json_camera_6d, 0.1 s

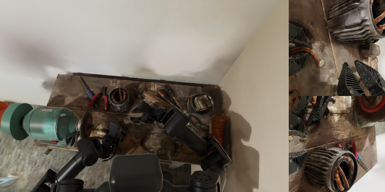R -73 114 1119, -70 5 71, 33 -87 38, 30. L -129 193 1170, 27 -31 91, 93 33 -16, 16. Camera 1154, 0 -42 -91
{"right": {"position": [-0.073, 0.114, 1.119], "rotation": [-0.635, -0.499, -0.590, 0.326, -0.865, 0.381], "gripper": 0.030}, "left": {"position": [-0.129, 0.193, 1.170], "rotation": [0.248, -0.892, -0.379, 0.931, 0.328, -0.161], "gripper": 0.016}}

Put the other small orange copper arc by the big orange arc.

{"right": {"position": [-0.059, 0.151, 1.155], "rotation": [-0.665, -0.496, -0.558, 0.309, -0.863, 0.399], "gripper": 0.030}, "left": {"position": [-0.129, 0.195, 1.172], "rotation": [0.252, -0.891, -0.377, 0.932, 0.329, -0.155], "gripper": 0.000}}
